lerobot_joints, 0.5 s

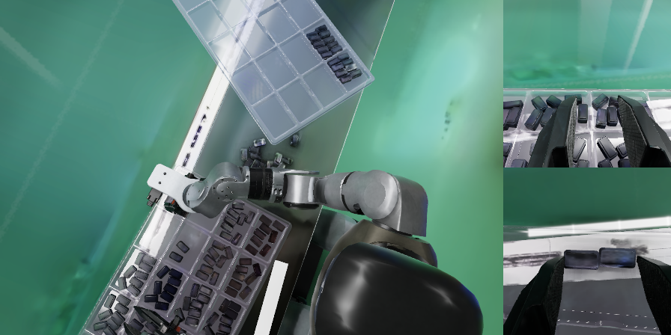R joints -47 -3 7 22 53 57 -48, 375 -55 32, 56 3 -83, -7 -99 -8, 53. L joints -5 15 15 -28 -12 42 -18, 331 188 120, 94 -17 -30, -16 -99 4, 29. Camera 169 2 881, 8 -20 -98, -93 -36 0
{"right_j1.pos": -46.7, "right_j2.pos": -2.8, "right_j3.pos": 7.1, "right_j4.pos": 22.1, "right_j5.pos": 53.4, "right_j6.pos": 56.8, "right_j7.pos": -48.3, "right_grip.pos": 64, "left_j1.pos": -4.5, "left_j2.pos": 14.5, "left_j3.pos": 15.4, "left_j4.pos": -28.4, "left_j5.pos": -11.8, "left_j6.pos": 42.4, "left_j7.pos": -18.2, "left_grip.pos": 35}

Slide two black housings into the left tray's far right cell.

{"right_j1.pos": -46.5, "right_j2.pos": -3.1, "right_j3.pos": 7.3, "right_j4.pos": 22.7, "right_j5.pos": 52.6, "right_j6.pos": 56.3, "right_j7.pos": -47.8, "right_grip.pos": 56, "left_j1.pos": -4.5, "left_j2.pos": 14.5, "left_j3.pos": 15.4, "left_j4.pos": -28.4, "left_j5.pos": -11.8, "left_j6.pos": 42.4, "left_j7.pos": -18.2, "left_grip.pos": 34}
